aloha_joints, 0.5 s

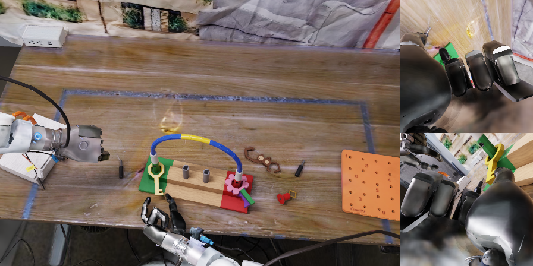R joints -37 -41 -83 -103 -172 -10 16, 398 118 49, 97 22 -2, 23 -97 7, 40, tips -3 -137 245, -3 -188 246, 9 -146 145, 33 -145 138, 48 -147 128. L joints 44 74 7 -104 93 -65 28, 472 296 159, 49 11 -87, 21 -98 0, 28, tips -37 150 231, -36 186 231, -13 155 133, 7 158 128, 24 168 121. Camera -8 -32 1105, 51 4 -86, 8 -100 0
[0.769, 1.287, 0.130, -1.824, 1.624, -1.143, 0.491, 0.29, -0.037, 0.150, 0.231, -0.036, 0.186, 0.231, -0.013, 0.155, 0.133, 0.007, 0.158, 0.128, 0.024, 0.168, 0.121, -0.644, -0.721, -1.448, -1.800, -2.998, -0.176, 0.287, 0.42, -0.003, -0.137, 0.245, -0.003, -0.188, 0.246, 0.009, -0.146, 0.145, 0.033, -0.145, 0.138, 0.048, -0.147, 0.128]

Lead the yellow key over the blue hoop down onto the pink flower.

[0.769, 1.287, 0.130, -1.824, 1.624, -1.143, 0.491, 0.33, -0.036, 0.151, 0.231, -0.036, 0.186, 0.231, -0.013, 0.155, 0.133, 0.007, 0.158, 0.128, 0.024, 0.168, 0.121, -0.523, -0.670, -1.531, -1.698, -2.946, -0.213, 0.313, 0.46, -0.003, -0.137, 0.245, -0.003, -0.188, 0.246, 0.009, -0.146, 0.145, 0.033, -0.145, 0.138, 0.048, -0.147, 0.128]
